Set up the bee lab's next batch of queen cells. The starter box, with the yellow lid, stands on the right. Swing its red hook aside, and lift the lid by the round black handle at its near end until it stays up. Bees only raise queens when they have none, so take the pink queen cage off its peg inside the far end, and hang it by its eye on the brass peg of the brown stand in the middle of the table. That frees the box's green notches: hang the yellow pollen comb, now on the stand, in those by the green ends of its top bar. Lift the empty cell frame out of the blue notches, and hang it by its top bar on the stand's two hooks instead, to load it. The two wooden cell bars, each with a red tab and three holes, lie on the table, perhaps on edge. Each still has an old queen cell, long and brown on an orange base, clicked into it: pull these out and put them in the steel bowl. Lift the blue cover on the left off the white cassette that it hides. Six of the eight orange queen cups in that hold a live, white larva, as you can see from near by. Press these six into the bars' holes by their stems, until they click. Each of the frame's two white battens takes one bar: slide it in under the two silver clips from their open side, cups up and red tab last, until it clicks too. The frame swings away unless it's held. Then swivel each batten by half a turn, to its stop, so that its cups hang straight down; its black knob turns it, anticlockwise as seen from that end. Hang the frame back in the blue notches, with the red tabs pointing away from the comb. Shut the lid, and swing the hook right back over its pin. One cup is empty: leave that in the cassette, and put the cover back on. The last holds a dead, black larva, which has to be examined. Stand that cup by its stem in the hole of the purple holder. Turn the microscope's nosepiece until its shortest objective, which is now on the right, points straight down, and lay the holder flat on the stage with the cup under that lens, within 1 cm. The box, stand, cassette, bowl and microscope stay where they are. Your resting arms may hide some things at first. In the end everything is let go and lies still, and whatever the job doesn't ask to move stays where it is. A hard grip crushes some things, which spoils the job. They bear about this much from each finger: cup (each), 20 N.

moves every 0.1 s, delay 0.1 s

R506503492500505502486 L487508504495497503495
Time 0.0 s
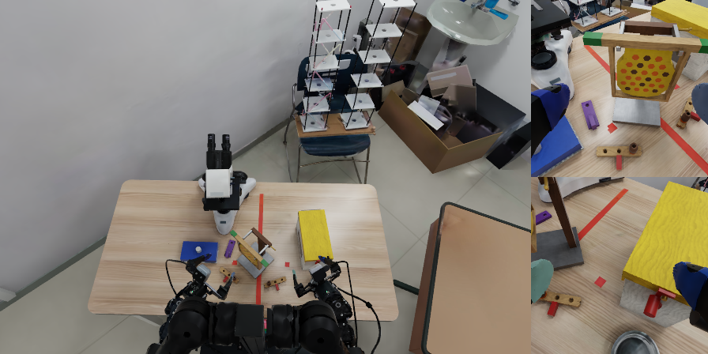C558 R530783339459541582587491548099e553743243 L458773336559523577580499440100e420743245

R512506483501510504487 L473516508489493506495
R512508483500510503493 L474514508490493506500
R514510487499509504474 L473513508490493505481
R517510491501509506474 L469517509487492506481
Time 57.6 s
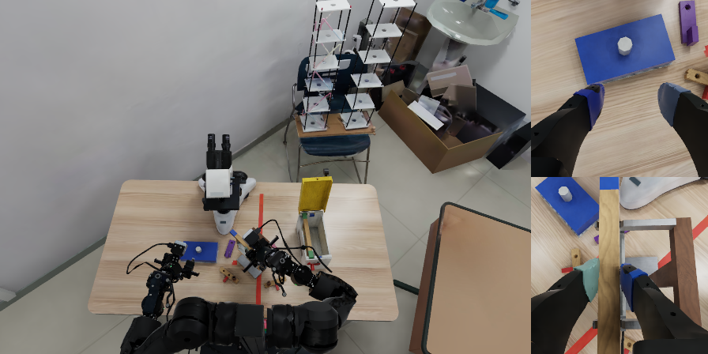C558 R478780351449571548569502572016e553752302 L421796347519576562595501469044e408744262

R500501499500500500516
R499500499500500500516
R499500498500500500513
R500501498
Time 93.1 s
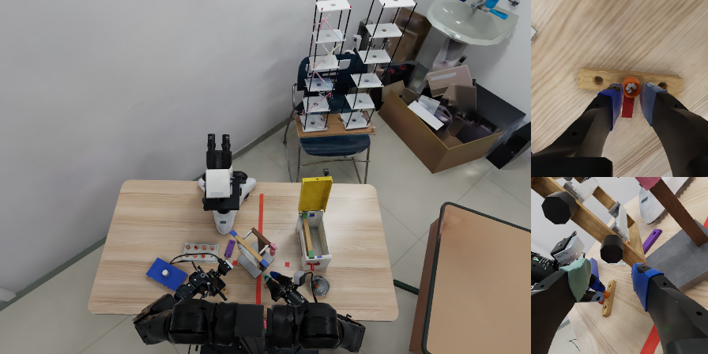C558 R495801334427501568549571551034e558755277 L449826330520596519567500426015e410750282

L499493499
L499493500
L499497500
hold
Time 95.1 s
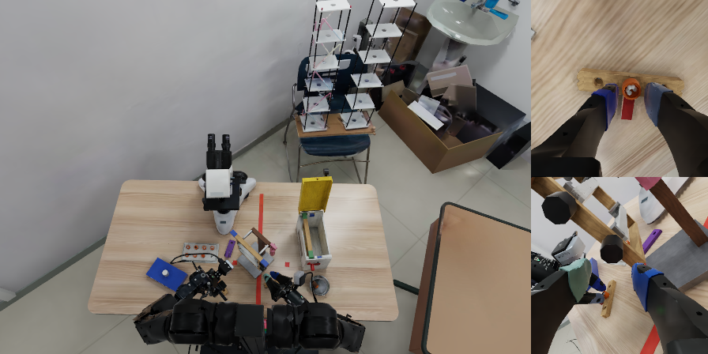C558 R495801334427501568549571551034e558755277 L450826330521596519567500426022e410750283

L498483499
L498478499
L496485512500491500500
L493494525499483500500
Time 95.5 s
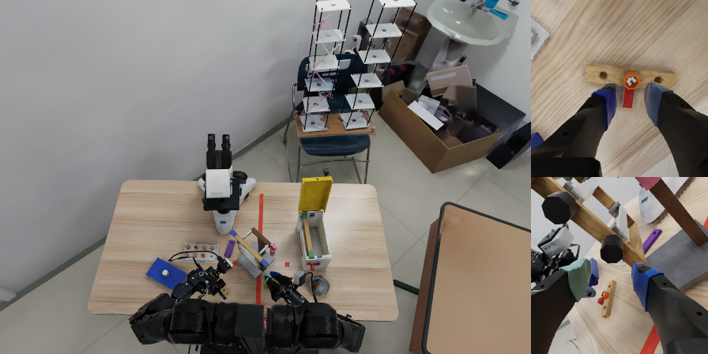C558 R495801334427501568549571551035e558755277 L449820330520596520568501427022e408749283

L491499533500481500505
L489499535501481500505
L488500533500481500500
L488499533499480500500
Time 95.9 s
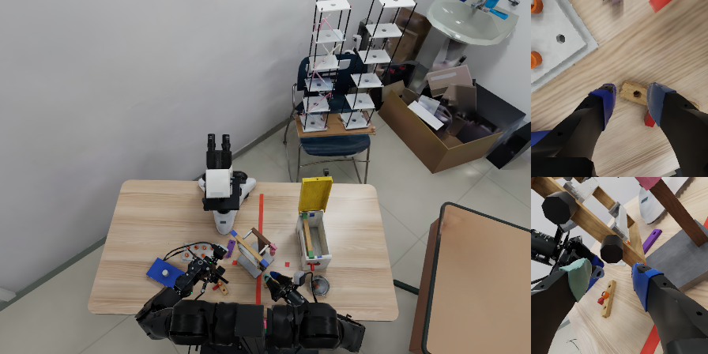C558 R495801334427501568549571551035e558755277 L446820343514596524584501445026e412752287

L489499533499480500500
L490500531500481499500
L493500519500488499500
L493501515499490500500
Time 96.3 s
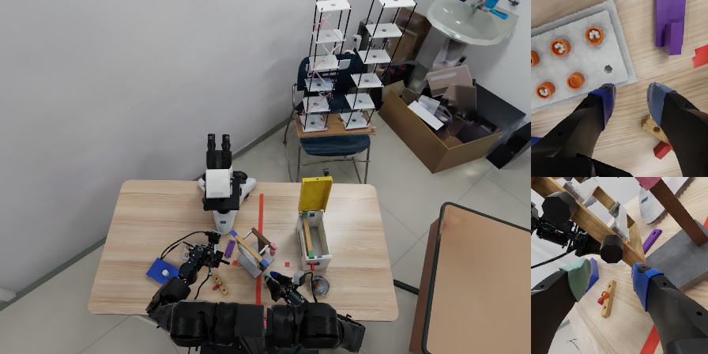C558 R495801334427501568549571551035e558755277 L442820355508596527595501468026e417755294

L493502515499489500500
L494500517500488500500
L495500511500492500500
L497500508500494499500
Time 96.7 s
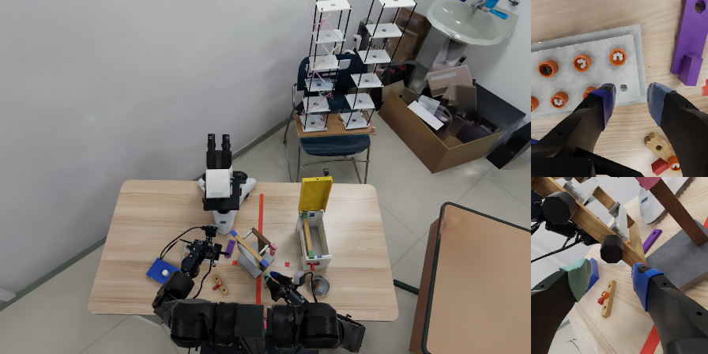C558 R495801334427501568549571551035e558755277 L440820361504596528598501481026e421756298

L496500508500493500500
L496500508500493500500
L497500508500494499500
L496500507499494500500
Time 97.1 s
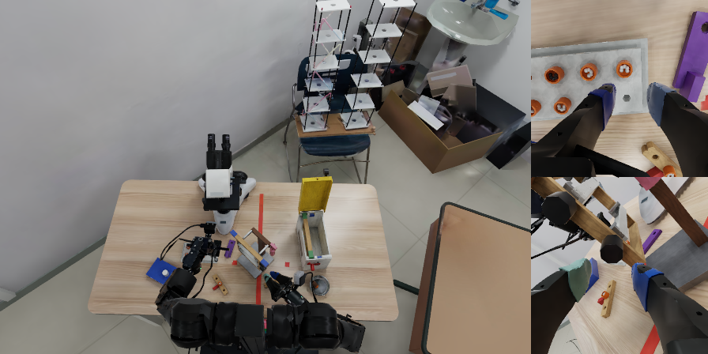C558 R495801334427501568549571551035e558755277 L439820364502596528599501488026e423756300

L497500508500494500500
L498500506500495499500
L498500502500496499500
L498499501
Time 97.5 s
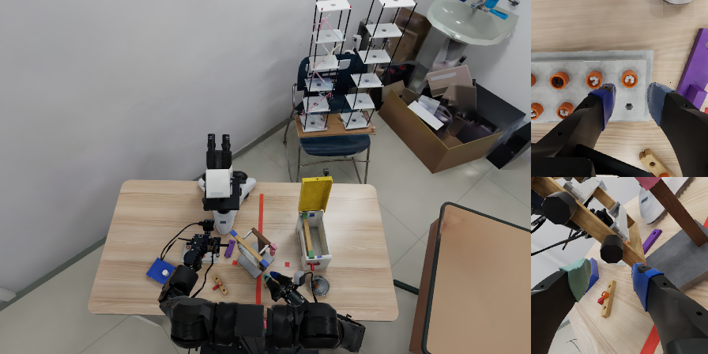C558 R495801334427501568549571551035e558755277 L438821366501596527600501495026e424756302

hold
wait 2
L501508500500500500500
L502515500
L502516497
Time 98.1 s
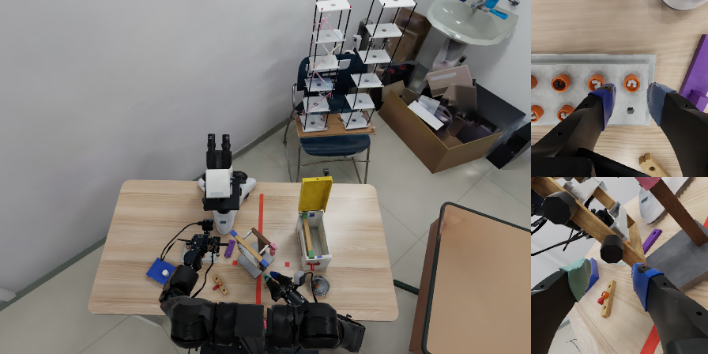C558 R495801334427501568549571551035e558755277 L438822367501596528600500497026e425756302

L501511498
L500506499
hold
L500500501500501500495
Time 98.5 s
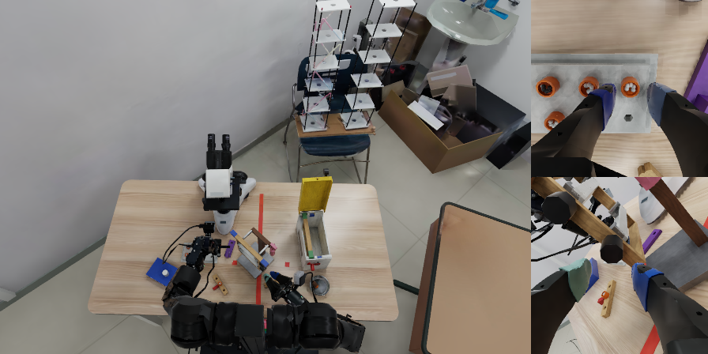C558 R495801334427501568549571551035e558755277 L439826366501596528600500497026e427757303

L500500501500501500495
L500500500500501501490
L500500500500501501490
L500500500499501500491
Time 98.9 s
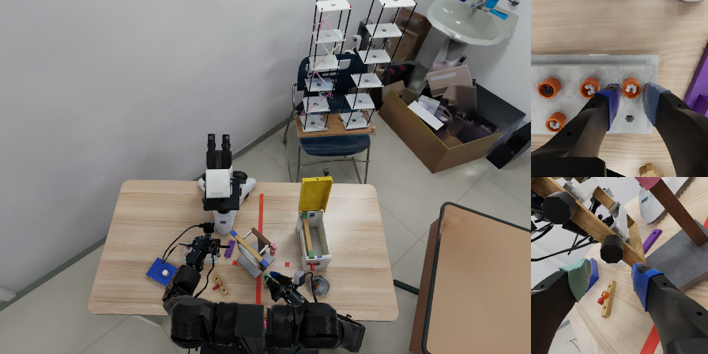C558 R495801334427501568549571551035e558755277 L438826366501596528600500496017e427757303

L500500500500500500493
L501500500500500500495
L500500500500500500495
L500496499500500500505
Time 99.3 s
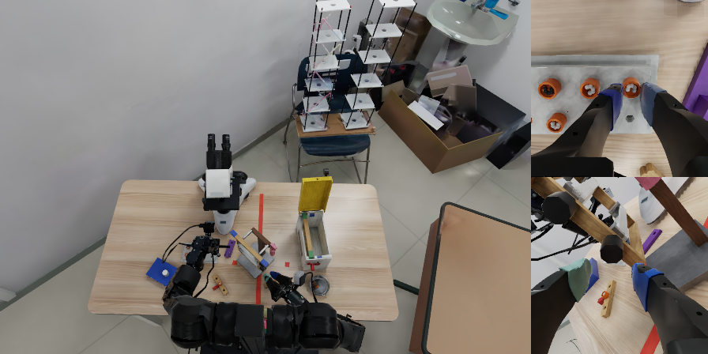C558 R495801334427501568549571551035e558755277 L438826367501596528600500496014e427757303

L499492498499499500500
L501483495
L502477491500498500500
L504484478500495499500
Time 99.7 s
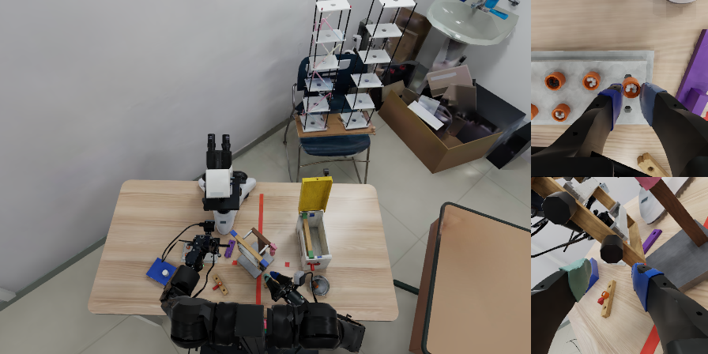C558 R495801334427501568549571551035e558755277 L439821366500596527600501496014e425757301

L508492468500493499500
L507500468498494500500
L508500470499494499500
L506499468500492500500
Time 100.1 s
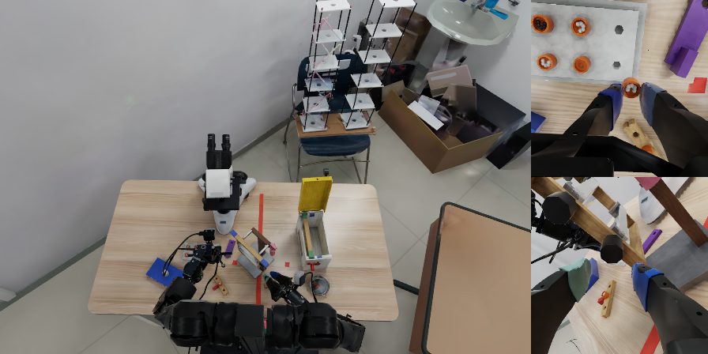C558 R495801334427501568549571551035e558755277 L442818355499596527600500506014e421758292

L506501470500493500500e508509470
L506502474500495500500e513510471
L506501476500494499500
L504502477499495499500
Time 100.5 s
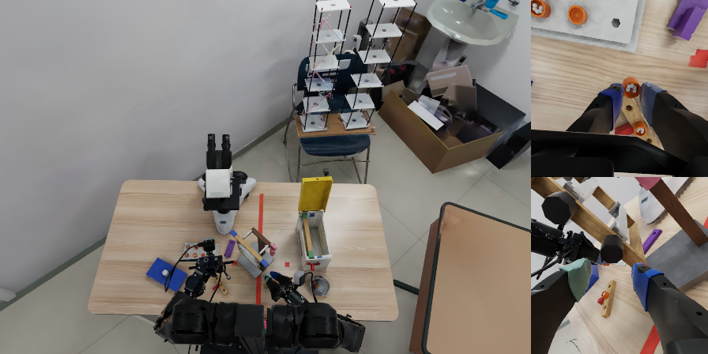C558 R495801334427501568549571551035e558755277 L443818344495596528599501515014e423760282

L503501483500496500500
L502500487500496500500e515506482
L502500491e518507485
L502504493
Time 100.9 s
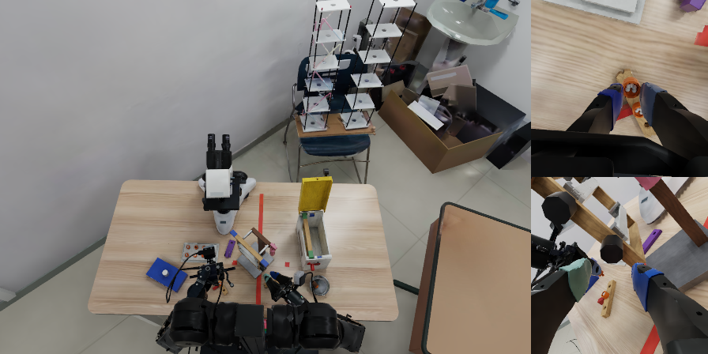C558 R495801334427501568549571551035e558755277 L445818338494596528598500520014e425762276

L499506495
L499508496
L500509495499499501500e519505491
L500508495e522506490
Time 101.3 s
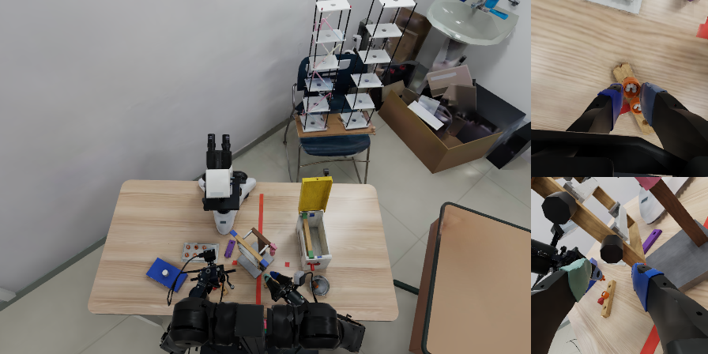C558 R495801334427501568549571551035e558755277 L445820337494596528598500520014e429763273

L501507494
L497504496
L497501498
L498501498
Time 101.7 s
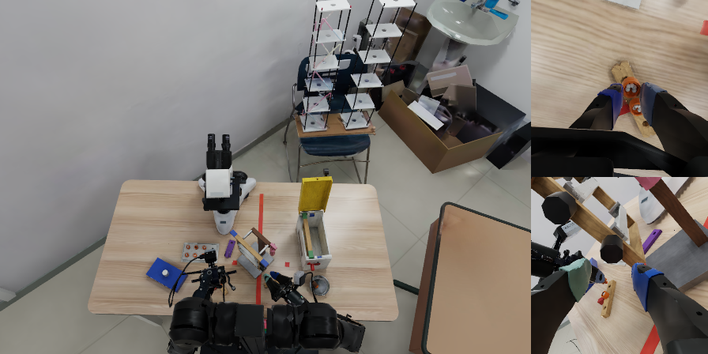C558 R495801334427501568549571551035e558755277 L446822336494596527598500521014e434764271

L498501498
L498501498
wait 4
L500502500
L500504499
L499505499
L500506499500499499500e514503496
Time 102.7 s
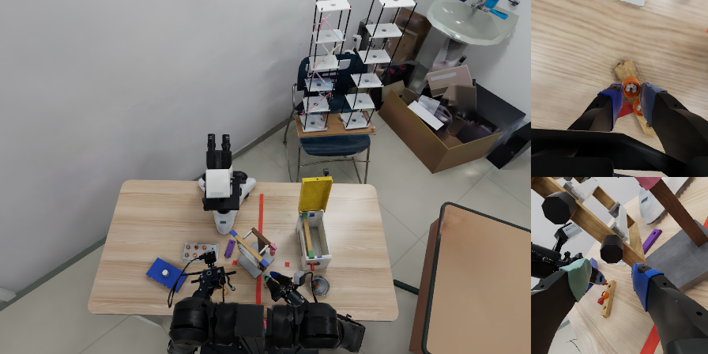C558 R495801334427501568549571551035e558755277 L445823336493596527598501521014e434764271

L501506500e516503496
L502506500
L500506501
L500506501
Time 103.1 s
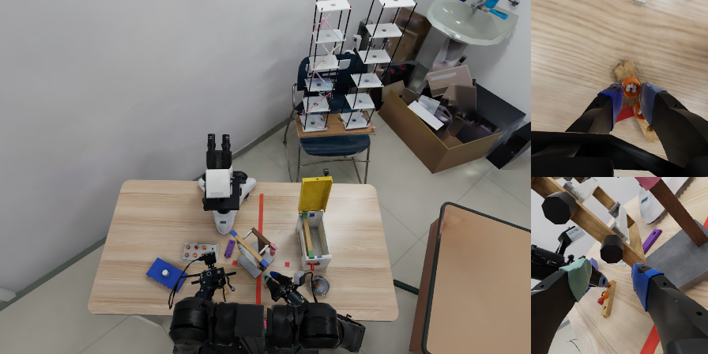C558 R495801334427501568549571551035e558755277 L445825335494596526598500522014e438765270

L501504500
L501502501
L500497500
L500493499
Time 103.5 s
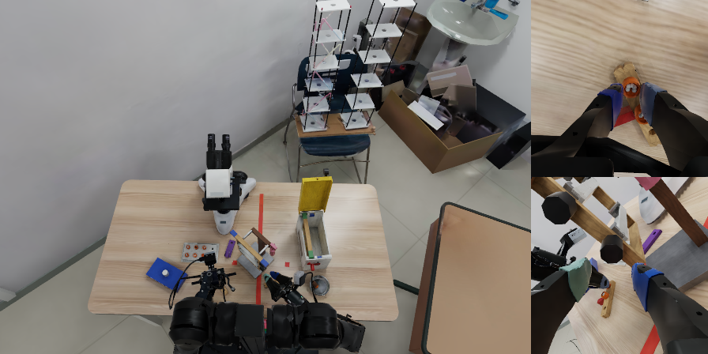C558 R495801334427501568549571551035e558755277 L445826335494596526598501522014e438765270

L500493500
L499497500e504500498
Le505501499
hold
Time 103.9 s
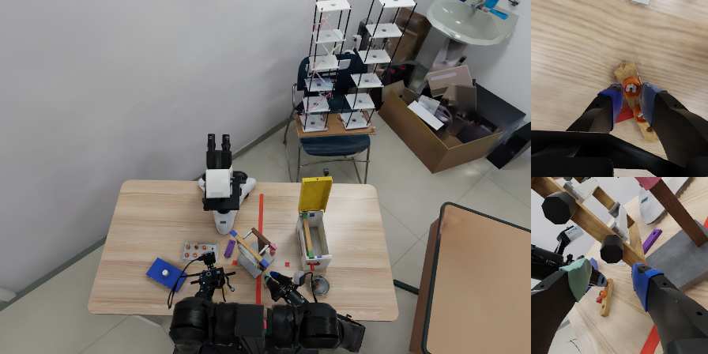C558 R495801334427501568549571551035e558755277 L444824336493596527598501522014e438765269

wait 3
L500502501
L500503502
L500505502
L500505502
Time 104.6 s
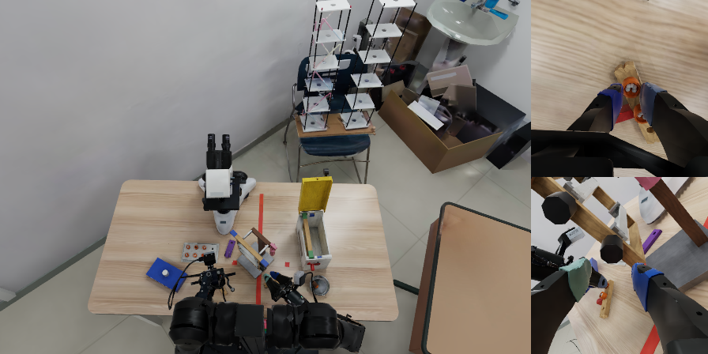C558 R495801334427501568549571551035e558755277 L444825335494596526598501522014e439765269

L500503502
L500501502
L500500502501499500514
L500500502501499500507
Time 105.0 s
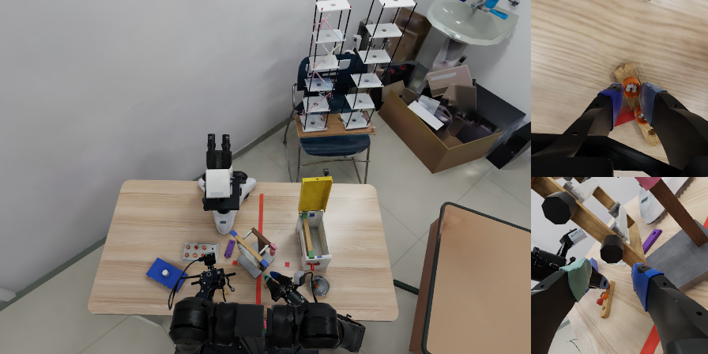C558 R495801334427501568549571551035e558755277 L444826335493596526598501522016e439765269

hold
hold
hold
hold
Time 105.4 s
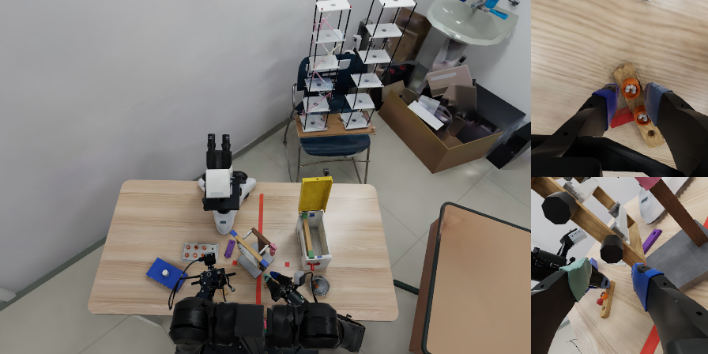C558 R495801334427501568549571551035e558755277 L444826335493596527598501522021e439765269

hold
L499496499
L499491498
L499483499
L499479498499501501500
L489484510500504501506
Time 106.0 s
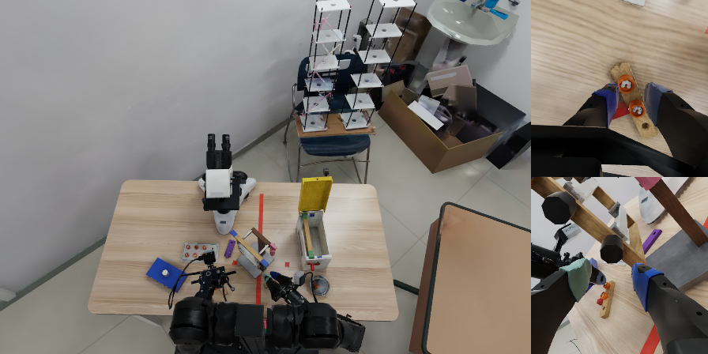C558 R495801334427501568549571551035e558755277 L445822336494596527597500523021e438765270

L480490521500507500506
L479494520500506500500
L478496520500505500500
L477498521499506500500
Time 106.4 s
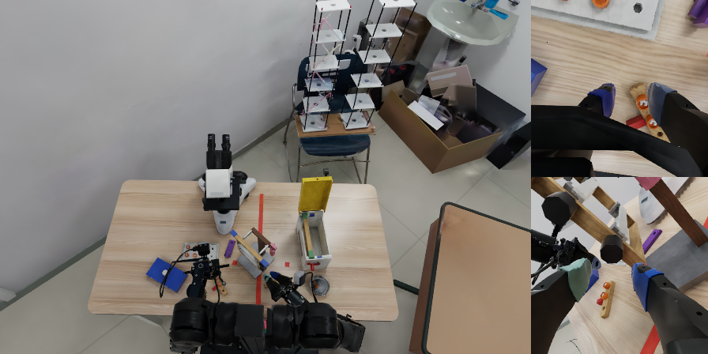C558 R495801334427501568549571551035e558755277 L438818342496596528599500515027e434765275

L477498519500504501500
L479499519500504501500
L481501517499505500500
L480500517500504501500
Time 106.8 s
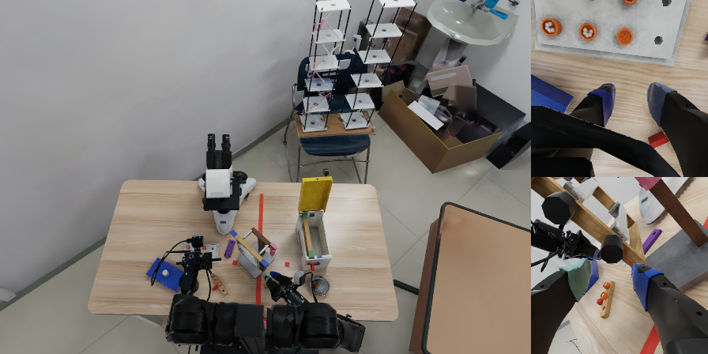C558 R495801334427501568549571551035e558755277 L431818350498596527600500508027e430764282

L485500513500503500500
L489503509500504500500
L490505508500504500500
L492505506500504500500
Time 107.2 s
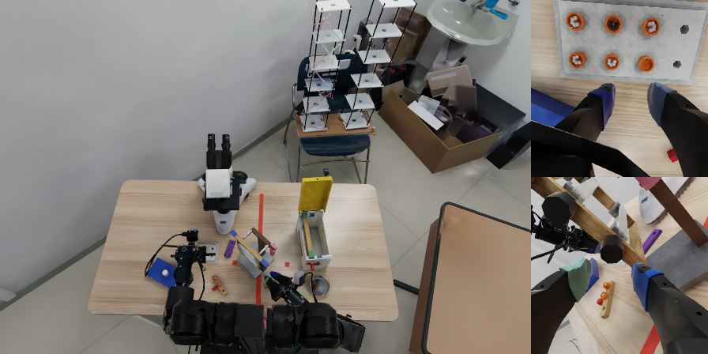C558 R495801334427501568549571551035e558755277 L425818355499596528600500503027e427762288

L493504505500503500500
L494503504500503501500
L495503504500503501500
L495503504500503500500
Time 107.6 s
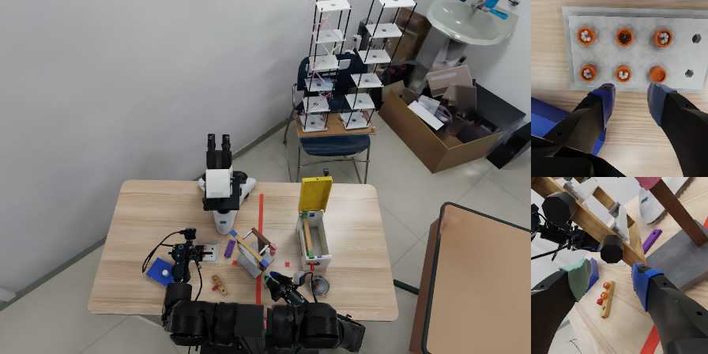C558 R495801334427501568549571551035e558755277 L423820358500596528600500499027e426761290

L495503503500503500500
L496502501
hold
hold
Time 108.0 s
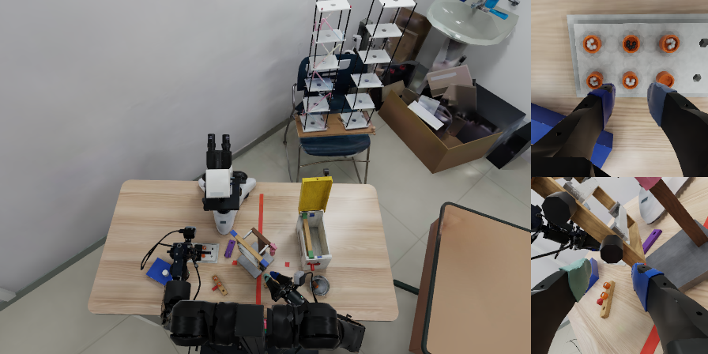C558 R495801334427501568549571551035e558755277 L421821359501596528600500496027e426761291

hold
hold
L501507500
L501515500
L501516498
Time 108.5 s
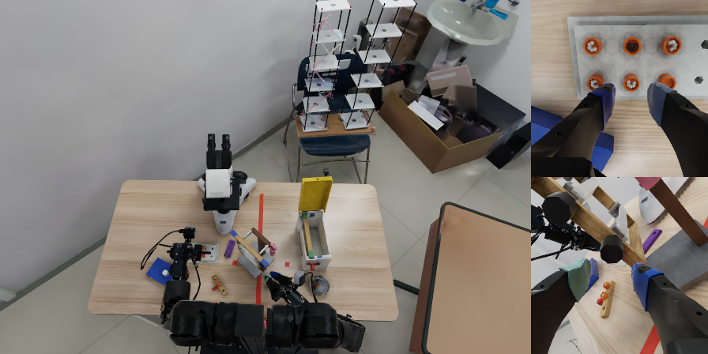C558 R495801334427501568549571551035e558755277 L421822359501596529600500496027e426761292

L502512498
L501505499
L501502500
L501501500499501501495
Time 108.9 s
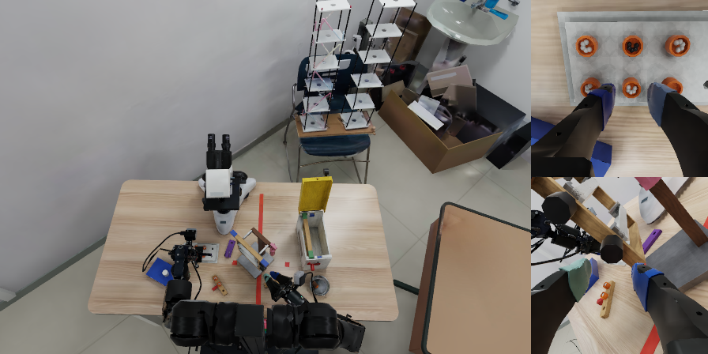C558 R495801334427501568549571551035e558755277 L421826359501596528600500496027e427761293

L501501500499501501495
L501500500499500500490
L500501499499500500490
L500501499500500500490
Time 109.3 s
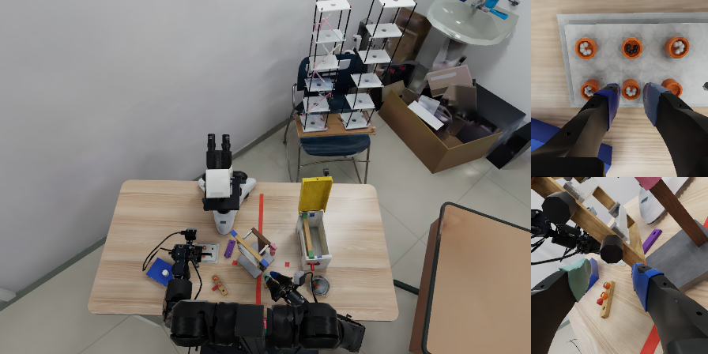C558 R495801334427501568549571551035e558755277 L421826359501596528600500496017e427761293

L500500499500500500493
L500500499500500500493
L500500500500500500495
L500500500500500500505
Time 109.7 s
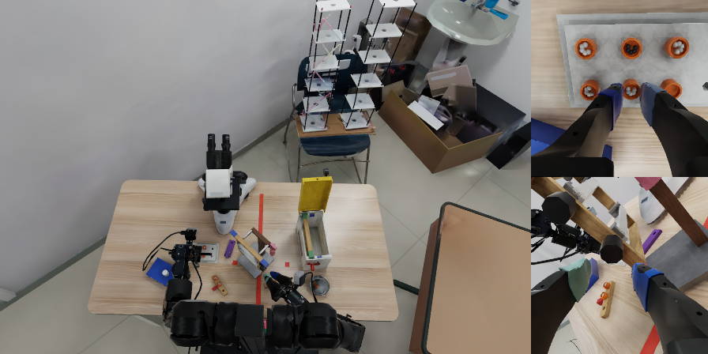C558 R495801334427501568549571551035e558755277 L421826359501596528600500496014e427761293

L499496499
L499492498
L501484496
L503478492
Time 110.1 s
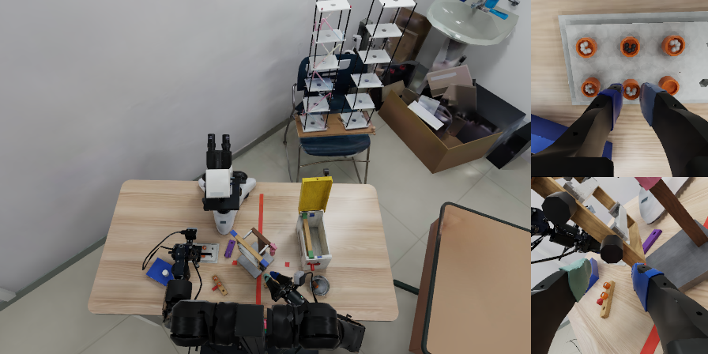C558 R495801334427501568549571551035e558755277 L422824358501596528600501495014e426761292

L511481484
L518488476
L517495478
L519496479
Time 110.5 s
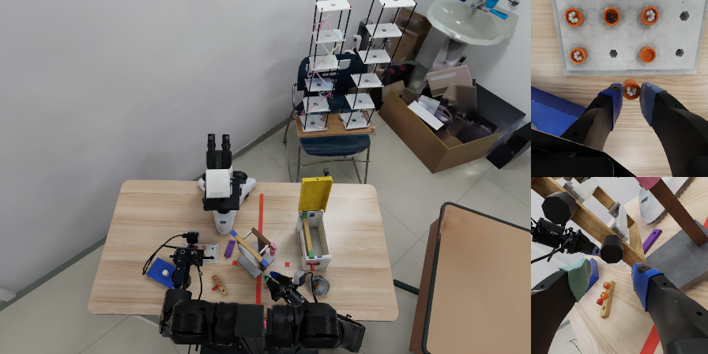C558 R495801334427501568549571551035e558755277 L426818352500596528600501495014e426762284

L522494477499500500500
L521495478
L522496478
L524496476
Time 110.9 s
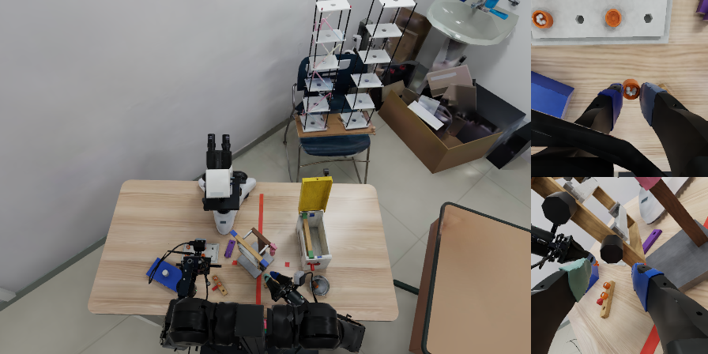C558 R495801334427501568549571551035e558755277 L434815344500596527600501496014e428763276

L522498477
L522500478
L524502477
L524503479500500499500e502496484
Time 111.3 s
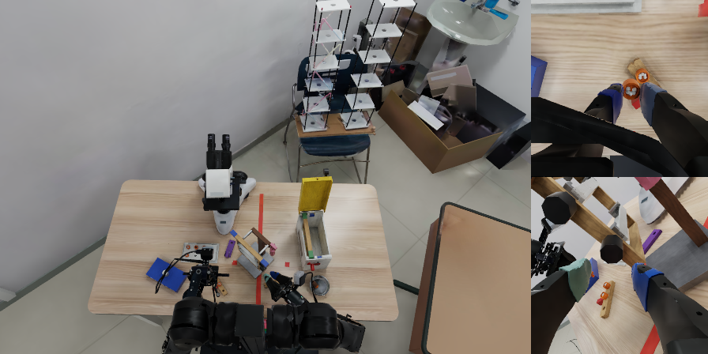C558 R495801334427501568549571551035e558755277 L442815335500596527600501496014e430762269

L518504483e501496486
L514506485
L514507484
L513506487
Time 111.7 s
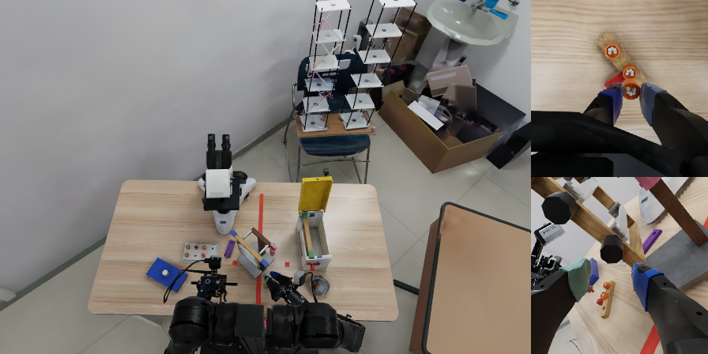C558 R495801334427501568549571551035e558755277 L449817328500596528600501496014e432761263

L509504490
L505505494
L503507496
L502508497
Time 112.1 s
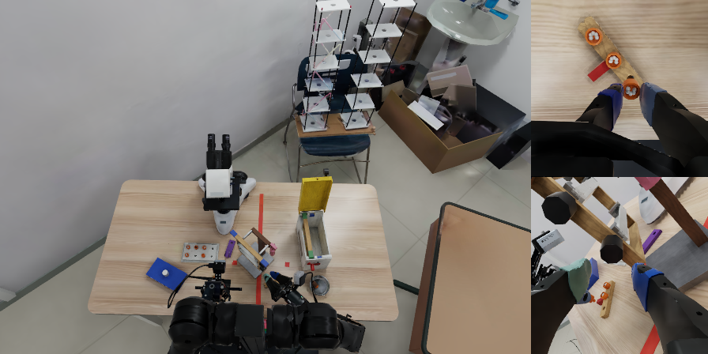C558 R495801334427501568549571551035e558755277 L452819325501596528600500496014e433761261

L502509496
L501509497
L501508497
L501504497
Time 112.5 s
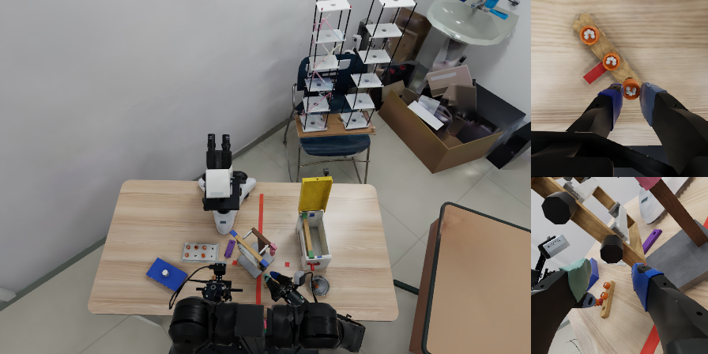C558 R495801334427501568549571551035e558755277 L453822325500596528600501496014e434761260

L501502498
hold
hold
L500502500
L499503501
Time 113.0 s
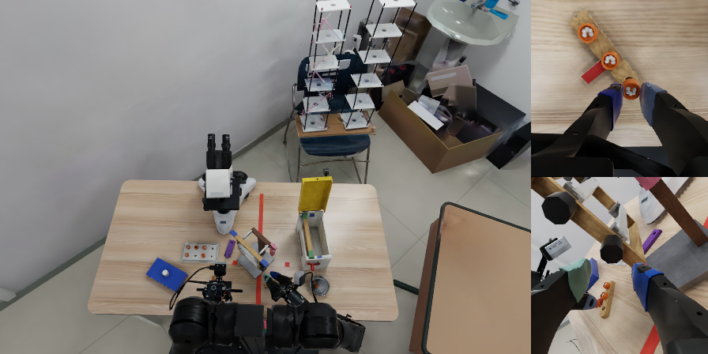C558 R495801334427501568549571551035e558755277 L453822324500596528600501496014e434761260

L500505501
L500506501
L500506501
L501506501
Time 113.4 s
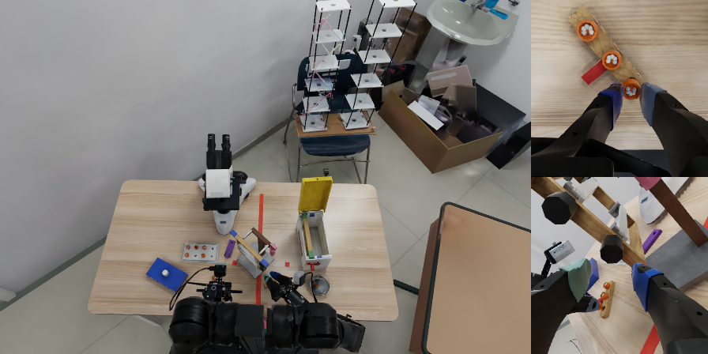C558 R495801334427501568549571551035e558755277 L452824324500596527600501496014e435761261

L501506501
L501506501
L501504501
L501503500
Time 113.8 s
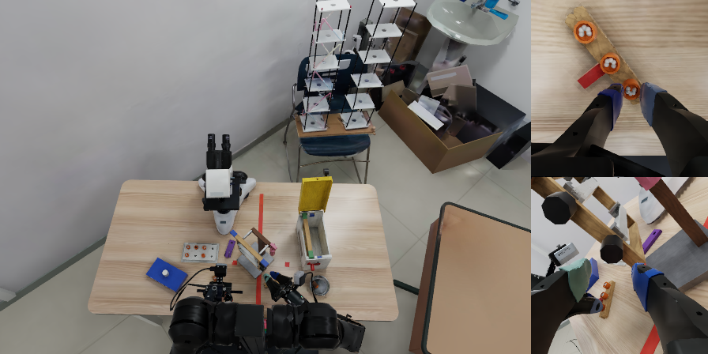C558 R495801334427501568549571551035e558755277 L452826324500596527600501496014e435762261

L499498499
L498494499
L498494499
L499497499
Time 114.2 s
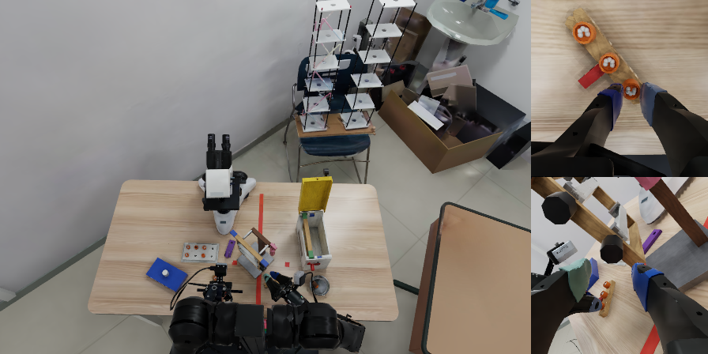C558 R495801334427501568549571551035e558755277 L453825324500596528600501495014e435762261

hold
hold
hold
L500502501
L501504501
